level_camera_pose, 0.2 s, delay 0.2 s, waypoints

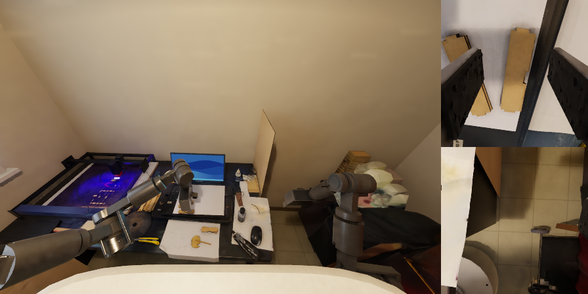R 367 647 410, 0 94 35, 100 0 -1, 94. L -176 739 462, 1 100 1, 14 0 -99, 43. Base. Camera 828, 0 58 81, 100 0 0
R592662353500594535600500499094 L456685366501600501514500401043 B500500500

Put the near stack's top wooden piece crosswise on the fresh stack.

L455691365500600501499501400040
